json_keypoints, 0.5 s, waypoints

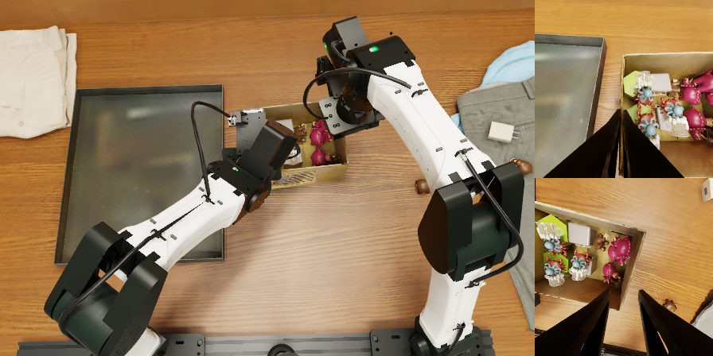R 392 -115 134, 10 3 -99, 31 -95 0, 38. L 369 59 90, 65 4 -76, 5 -100 -1, 5. Camera 17 29 898, 34 0 -94, -2 -100 -1
{"right": {"points": [380.7, -119.2, 253.5, 383.3, -87.7, 134.2, 401.2, -142.5, 134.0]}, "left": {"points": [291.2, 54.1, 180.9, 369.9, 46.4, 89.7, 368.5, 71.4, 89.9]}}

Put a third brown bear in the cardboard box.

{"right": {"points": [343.7, -200.3, 263.7, 330.4, -166.4, 145.7, 375.1, -203.3, 144.4]}, "left": {"points": [291.2, 54.4, 180.9, 369.9, 49.8, 89.9, 368.7, 69.8, 90.0]}}
